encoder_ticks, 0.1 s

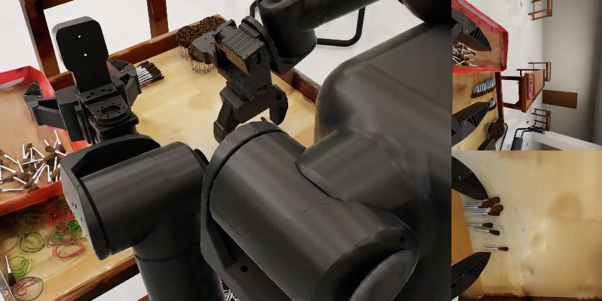R joints -82 -23 103 -87 -161 22 -78, 418 -68 -4, 0 -16 -99, -1 -99 16, 94. L joints 1 7 9 -158 16 78 -4, 474 222 245, 95 -15 -26, -15 -99 2, 94. Camera -155 412 734, 57 -41 -72, -58 -81 0
1119,1783,3223,1063,211,2299,1164,94,2059,2129,2153,254,2225,2932,2008,94

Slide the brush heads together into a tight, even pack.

1100,1737,3245,1032,214,2313,1181,94,2059,2129,2153,254,2225,2932,2008,94
